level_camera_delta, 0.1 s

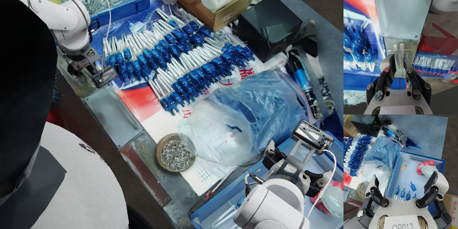R 274 729 275, 47 58 66, 80 3 -60, 126. L -258 902 612, 1 100 0, -75 0 -66, 19. Camera 949, 0 88 47, 100 0 0

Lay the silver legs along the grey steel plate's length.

L516499478500504500481
